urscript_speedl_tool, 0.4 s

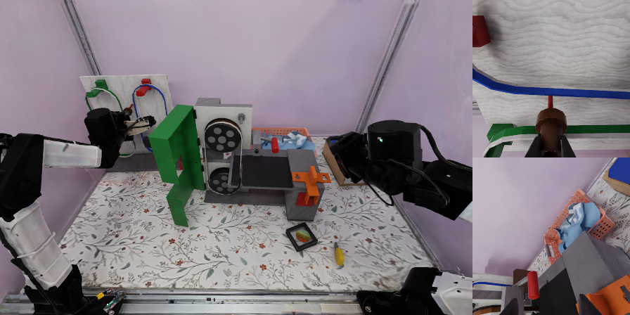R 250 352 458, -18 31 93, 56 81 -17, 49. L -398 397 712, -13 2 99, -1 100 -2, 19. Camera 647, -1 64 77, 100 1 0

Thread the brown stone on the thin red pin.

speedl(in_tool([0.000, 0.000, 0.000, 0.00, 0.00, 0.00]), a=5) # right
rq_move(122) # right
speedl(in_tool([0.000, -0.001, 0.003, -0.04, 0.00, 0.00]), a=5) # left
rq_move(255) # left
